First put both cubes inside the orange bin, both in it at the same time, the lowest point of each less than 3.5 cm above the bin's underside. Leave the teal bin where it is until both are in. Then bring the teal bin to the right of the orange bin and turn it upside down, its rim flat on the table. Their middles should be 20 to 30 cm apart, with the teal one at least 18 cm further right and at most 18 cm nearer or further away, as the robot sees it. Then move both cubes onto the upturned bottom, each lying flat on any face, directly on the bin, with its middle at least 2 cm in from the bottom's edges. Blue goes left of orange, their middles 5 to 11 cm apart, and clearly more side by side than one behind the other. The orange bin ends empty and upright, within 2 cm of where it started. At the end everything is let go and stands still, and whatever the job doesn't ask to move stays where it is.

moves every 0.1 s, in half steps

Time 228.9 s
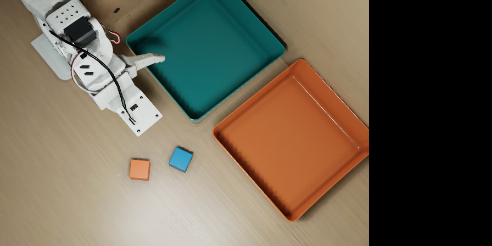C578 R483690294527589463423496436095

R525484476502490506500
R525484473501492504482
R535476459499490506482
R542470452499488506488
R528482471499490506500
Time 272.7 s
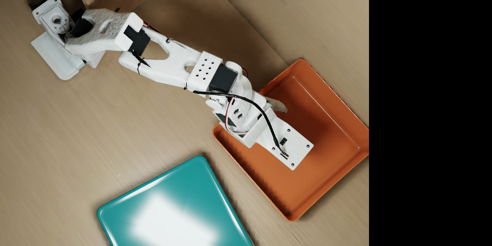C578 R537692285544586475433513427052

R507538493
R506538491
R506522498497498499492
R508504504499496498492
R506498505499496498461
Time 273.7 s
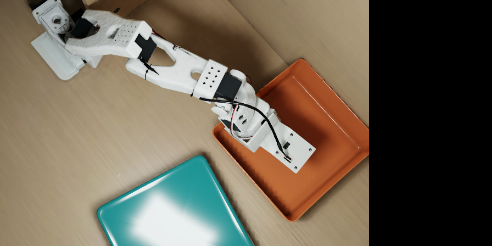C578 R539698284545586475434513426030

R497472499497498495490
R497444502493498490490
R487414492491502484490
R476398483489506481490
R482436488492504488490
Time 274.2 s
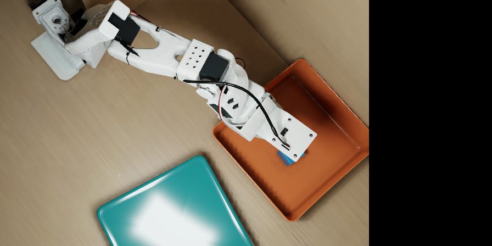C578 R537680284555577469436516425030

R491486494
R497508499
R497504499
hold
hold
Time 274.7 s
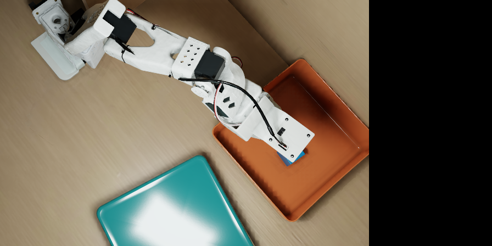C578 R536679284555577468435516425030

hold
R478492481498506501490
R455484463497512502490
R462482466496512501490
R464488469497510502490
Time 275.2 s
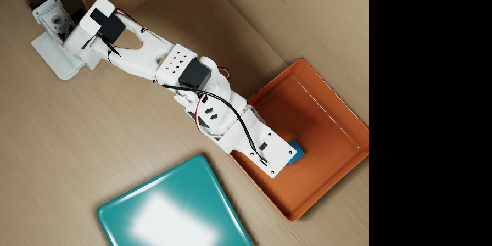C578 R529678278551578464430512430030

R451492461496514505490
R442490450495518503490
R464494469497510502490
R465496470497510502490
R453496460498514504490
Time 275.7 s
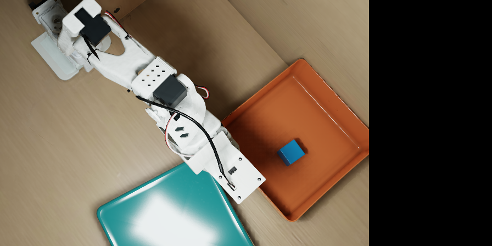C578 R518677268542579456422507438030

R442494450496518505490
R464496469498512504490
R464496469499512503490
R453498460499514506490
R446498452499516506490
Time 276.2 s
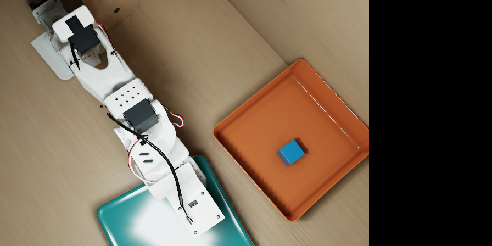C578 R505676258532581451414502448030

R464498469499512503490
R473508478503510505490
R475516478505506507490
R475518478505506507490
R481510484505506504490
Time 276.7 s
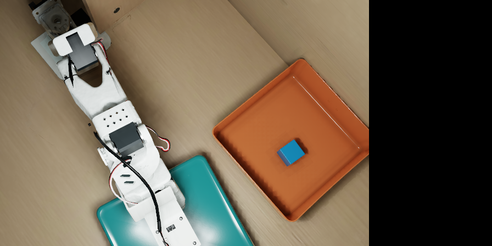C578 R498680252524584452411499454030

R485508486504506502490
R487508487502504503490
R488506489
R489506491501504502490
R489506491503504501490
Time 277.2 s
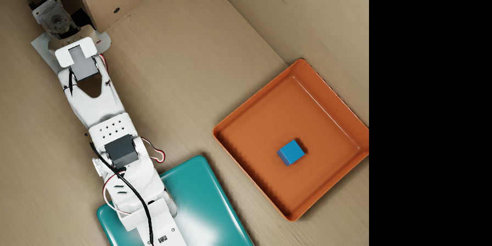C578 R495682250521586453410498457030

R493502493
R492502496501502502515
R491502497501504502515
R492502496500504500512
R498500497
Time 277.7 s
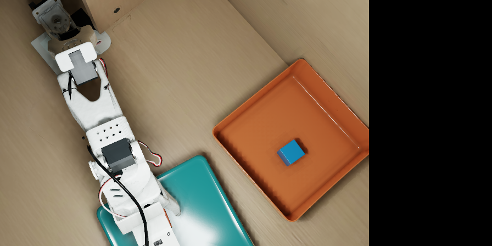C578 R494682249519586454409498458043

hold
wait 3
R499482498494504495500
R499466498487506492500
R502436499477508484500
R504418499471508479500
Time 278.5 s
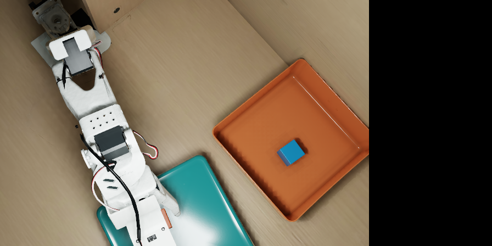C578 R494673248524579444408500461043

R527432511474500479500
R549458525479490480500
R547478526488488486500
R549500529494484492500
R556520532498482494500
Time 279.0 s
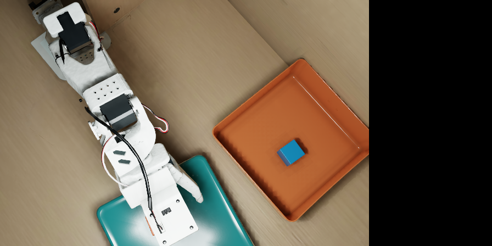C578 R503666253538567436412506454043

R564526536501480494500
R540514523499486496500
R541518525501486497506
R553524532501482497506
R563528539502480496500
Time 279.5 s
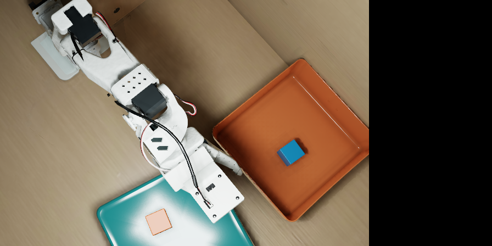C578 R517670260550564442420508441048

R539524524503488498500
R539524524501488497500
R555526530501484494500
R563534539503480498500
R539520524503488498500
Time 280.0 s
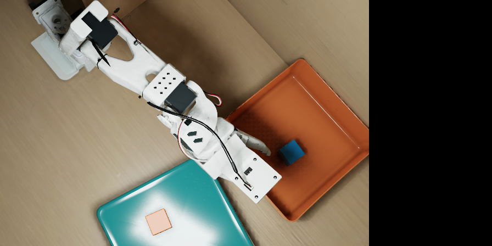C578 R528678267557565450428510431048

R541514525501490494506
R554522529501486494506
R555524535502484496500
R541514525501490494500
R532516519505496497500
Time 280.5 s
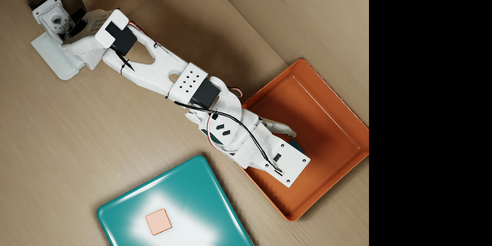C578 R539683273564564457436513425054

R525522515508500497500
R519522514509500499500
R516518513507500500500
R513512513
R510512510504500499500
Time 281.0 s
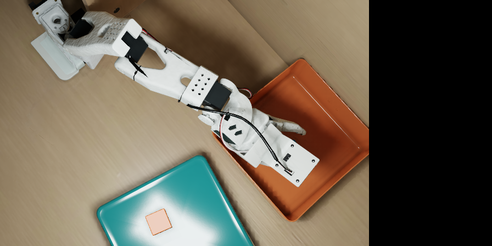C578 R543687274564565460436518426054

R511512509506500498500
R512510511506500498500
R511510512
R508508509
R506504508
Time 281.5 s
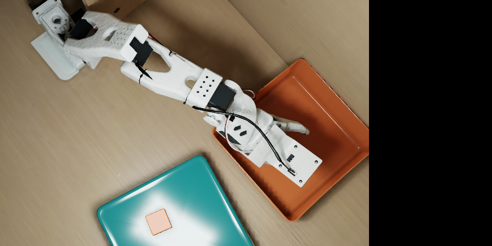C578 R545690275565565461435520426054

R503502508
R502500506
R502500506
R503500505
R503500505
hold
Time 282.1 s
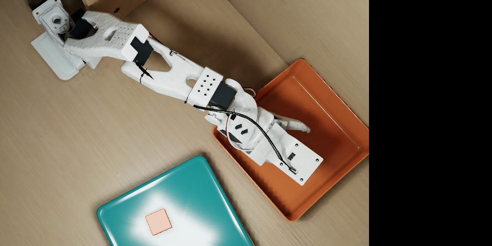C578 R545690276565565462436521426054

hold
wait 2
R501516502502500503500
R501532502
R503540501
R503536498
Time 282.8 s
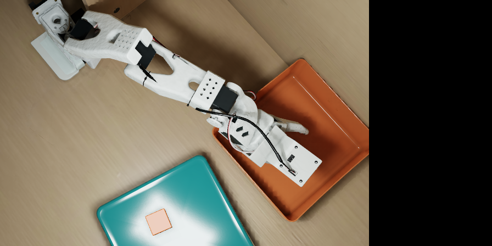C578 R546696276564567463435520426054

R504524502498498501493
R506506505499496498493
R505500504499498498460
R503498501499498498462
R502498499499500498475
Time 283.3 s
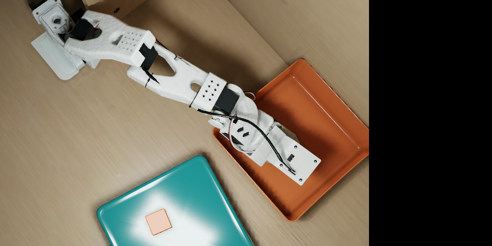C578 R546698277563568464436520426032

R501498497499500498480
R501500497499500498480
R501500497499500498480
R500482500
R500466500497500495490
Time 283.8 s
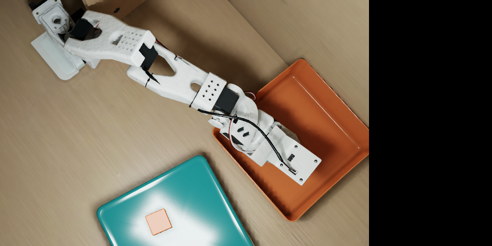C578 R546696277565567463437521426032

R491426494493502490490
R482398491491504487490
R489430491493502490490
R493486493
R495506496
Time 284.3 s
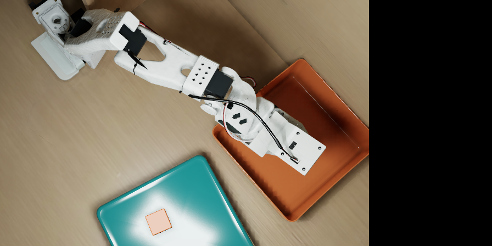C578 R546681277570559460438523425032

R496502498
R498500497
R497500495
R496502498
hold
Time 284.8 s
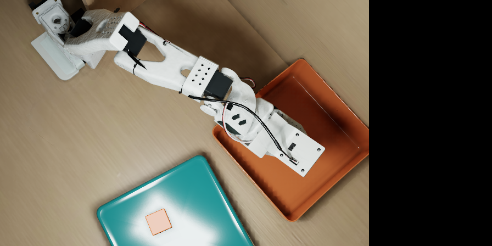C578 R545681277570560460438522425032

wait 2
R475486488494502502490
R451470478491506504490
R465472480493506500490
R463482482494506502490
R445490477493508507490
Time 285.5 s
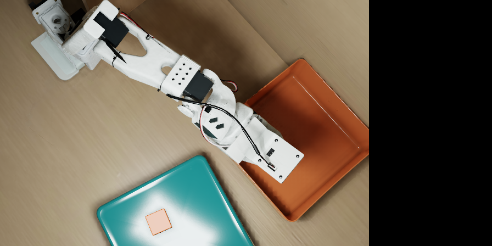C578 R534678272563562454433515427032

R434482468491512508490
R462488483495506506490
R462494483496508505490
R444498475497510509490
R437496468495514511490
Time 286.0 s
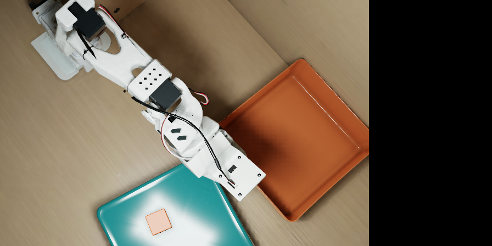C578 R521676265555563445426506433032

R459496482497508507490
R468510488499506506490
R469518487499506506490
R472518488499506506490
R480508489497504502490
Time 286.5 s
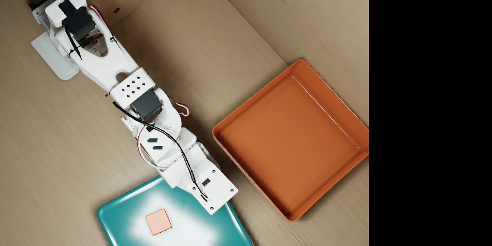C578 R512680262546568443422500437031

R482506491497504502490
R485506493
R488504493498502501490
R489504495
R488506493498502501490
